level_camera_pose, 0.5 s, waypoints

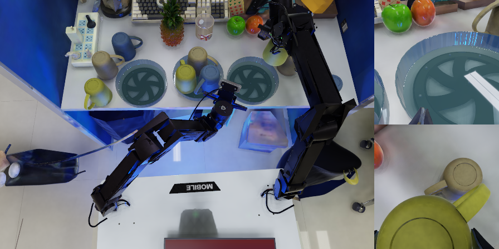R 321 715 541, 35 81 47, 81 -1 -59, 77. L 167 872 444, 41 25 88, 91 -3 -41, 0. Camera 925, 0 95 32, 100 0 0
R580679385535581547581499441077 L542718361541525588591497459000

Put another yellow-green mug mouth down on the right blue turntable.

R563695384537581545577500436065 L542719361541527587591498458000
